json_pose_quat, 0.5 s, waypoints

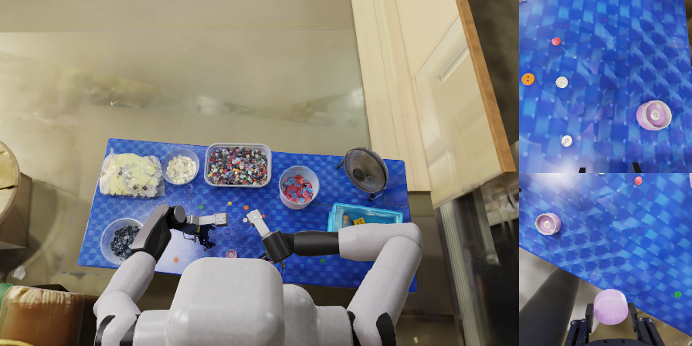R 208 -79 184, 1 0 -100, 44 -90 0, 42. L 305 144 35, -8 -41 -91, -99 -2 10, 58. Camera 58 -22 1419, 34 -2 -94, -2 -100 1
{"right": {"position": [0.208, -0.079, 0.184], "rotation": [0.001, -0.974, -0.225, -0.003], "gripper": 0.042}, "left": {"position": [0.305, 0.144, 0.035], "rotation": [0.180, 0.706, -0.675, 0.114], "gripper": 0.058}}

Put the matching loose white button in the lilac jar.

{"right": {"gripper": 0.000}, "left": {"position": [0.362, 0.110, 0.047], "rotation": [0.057, 0.704, -0.706, 0.056]}}
